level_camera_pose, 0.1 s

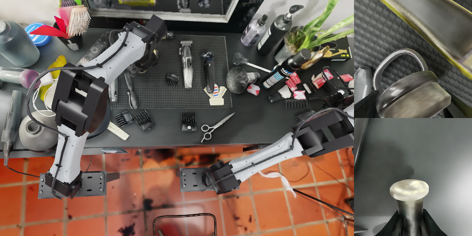R 672 789 217, 11 99 5, 47 0 -88, 19. L -53 782 369, -10 99 14, 85 2 53, 59. Camera 814, 11 97 22, 99 -11 0
R668697304511599505547500412019 L487696342490599514585502553059

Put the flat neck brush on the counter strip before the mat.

R666689304512599506547500412000 L488686343492598517585498552018
